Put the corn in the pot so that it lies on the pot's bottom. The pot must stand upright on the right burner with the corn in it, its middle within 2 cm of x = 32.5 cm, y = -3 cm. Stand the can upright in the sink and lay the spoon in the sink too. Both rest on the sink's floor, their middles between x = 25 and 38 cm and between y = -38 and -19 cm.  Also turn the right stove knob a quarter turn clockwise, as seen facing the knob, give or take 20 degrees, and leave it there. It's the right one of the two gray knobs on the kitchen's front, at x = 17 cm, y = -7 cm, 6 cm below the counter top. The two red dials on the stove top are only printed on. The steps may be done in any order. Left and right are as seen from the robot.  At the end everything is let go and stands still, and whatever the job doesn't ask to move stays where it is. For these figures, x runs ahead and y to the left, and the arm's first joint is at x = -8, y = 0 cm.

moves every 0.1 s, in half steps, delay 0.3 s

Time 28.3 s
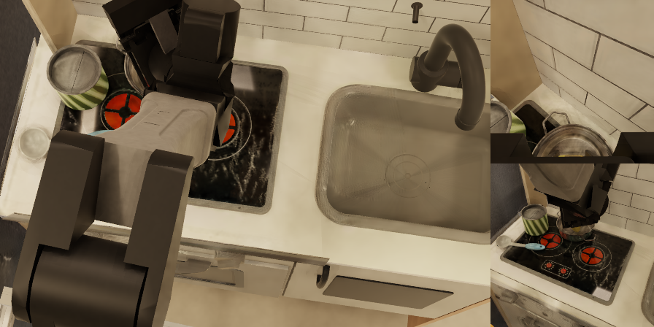C573 R477708351458558570585500552032

hold
hold
hold
R504472487498500499500
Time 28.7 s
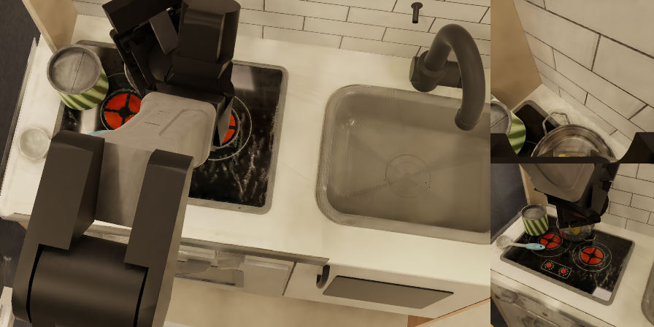C573 R477708351458558570585499552045

R508444475496498499500
R516440446492496491500
R521438425492494480500
R519454407490492473495
R514490384483490469495
R515518370476492466490
R516526385475496473490
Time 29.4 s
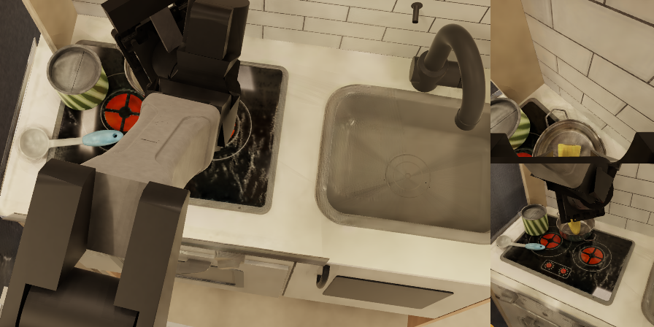C573 R479699347460559570584494554043

R508508391481496470495
R499490396488494468500
R494482401489492471495
R488466447496496473494
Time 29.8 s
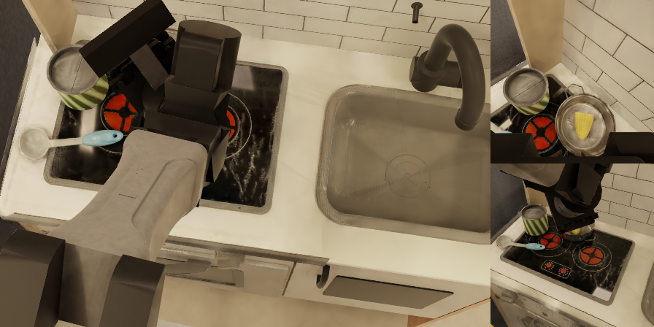C573 R480698334464567564579486559026

R484456492502498475500
R483484507499500483500
R490502511498502487500
R499514510497504490500
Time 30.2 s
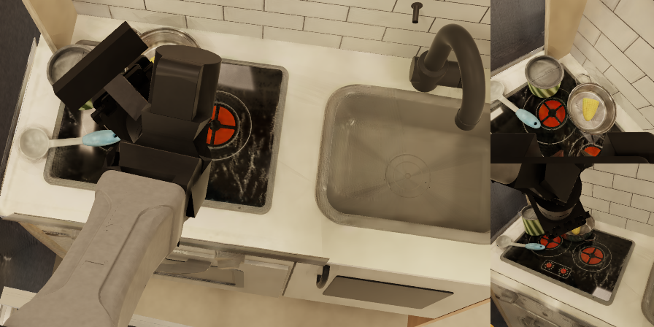C573 R479693326470570564575476562023

R499524510496504494500
R498522512
R499512515
R499506516504502495500
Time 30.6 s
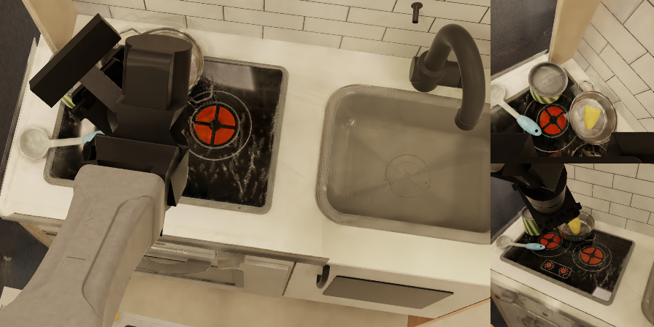C573 R476692328471571564572473563025

R498506518504502495500
R496508518
R497508514
R499502510
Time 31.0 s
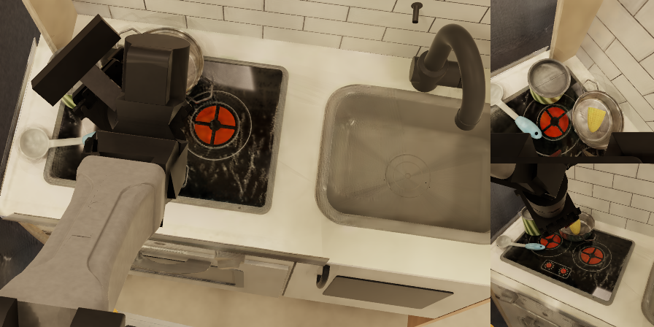C573 R476696329471573562572474564025

R502498507
R503496505
R503496503
hold
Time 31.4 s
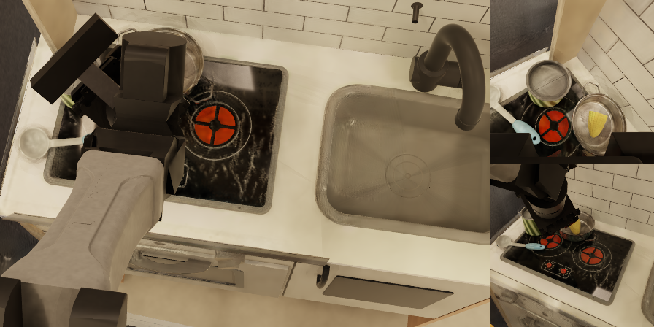C573 R475698331470572562571473565025

hold
hold
hold
hold
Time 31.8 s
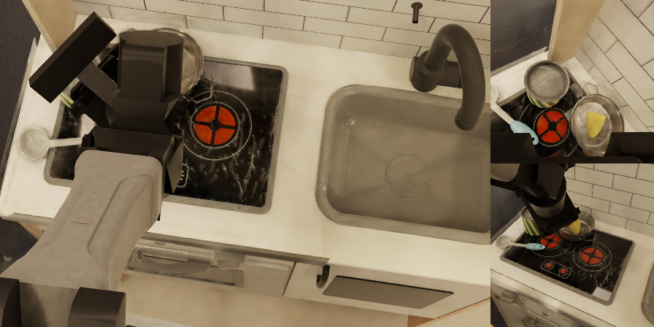C573 R475698331472572563571472565025

hold
hold
hold
R491508520504500501500
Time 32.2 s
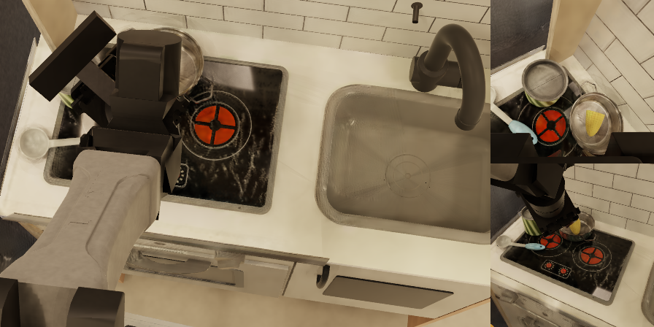C573 R475698331473573563572472563025

R487520540506500502500
R487522538
R489532532
R492532525
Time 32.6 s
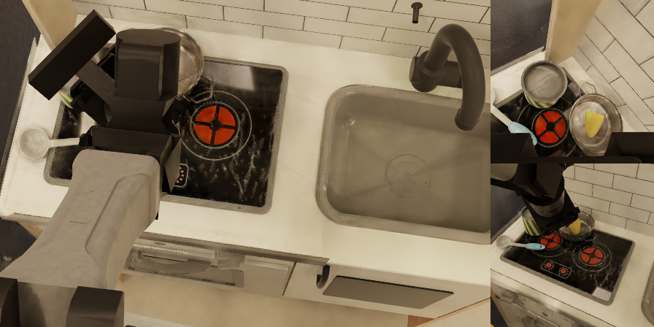C573 R475698332473572564572471563025

R491532527
R494526519
R496524513
R497524509
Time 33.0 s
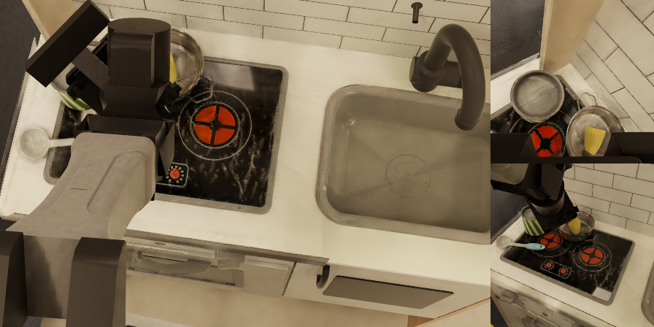C573 R472702338472571565572471563025

R497526509496500499500
R496528507
R496526507
R494528504
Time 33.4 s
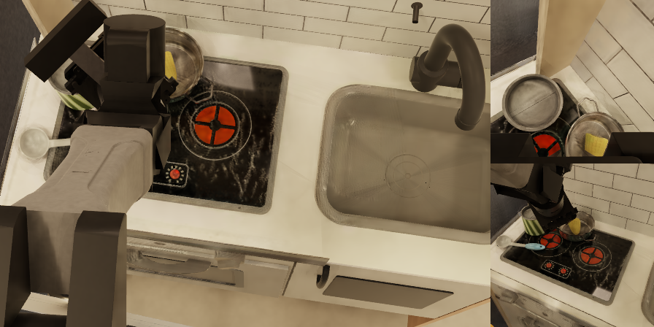C573 R471704340473571565572470563025

R496526501
R498522499
R501516498
R501514498
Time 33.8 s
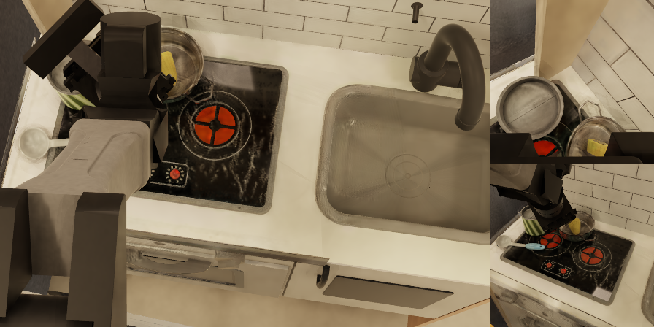C573 R470707342473571565572470563025

R501514498
R501514496
R499514496
R501508496
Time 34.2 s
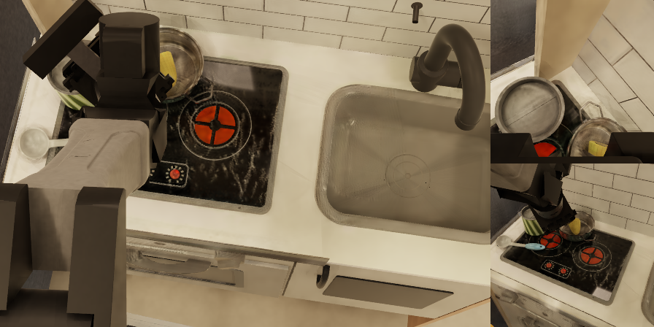C573 R470707342473571565572470563025

R501504498
hold
hold
R501502498497500501476
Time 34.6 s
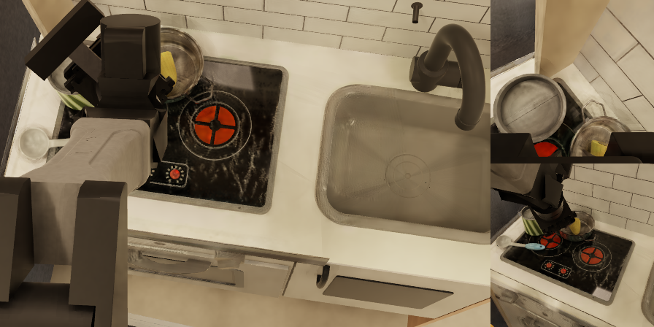C573 R470709342473572564572471563025

R501500498497500501476
R501500498497500501489
R501500498497500501495
R501500498497500501495
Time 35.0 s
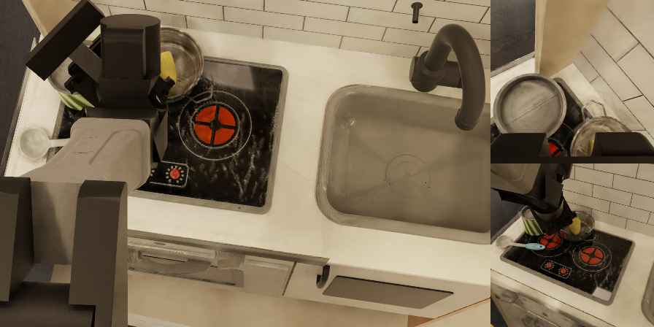C573 R470709342473572564572471563009

R501500498497500501495
R505472480496496501495
R510444465494490500495
R519438443495490503495
